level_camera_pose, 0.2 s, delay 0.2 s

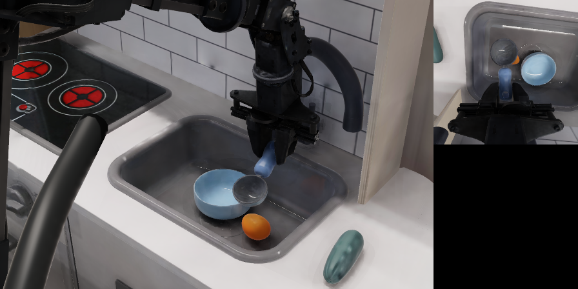R 59 433 607, 6 100 6, -83 2 56, 21. Camera 548, 0 58 82, 100 0 0
R515608402506600506417502556021

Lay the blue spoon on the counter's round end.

R520607385500600500415501553006
